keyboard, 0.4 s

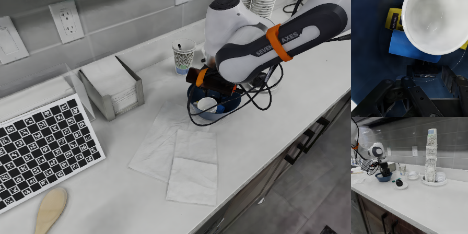R 143 567 611, 8 99 13, -90 1 44, 47. Camera 592, 1 74 67, 100 -1 0

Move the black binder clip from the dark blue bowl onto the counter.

> f1 x40
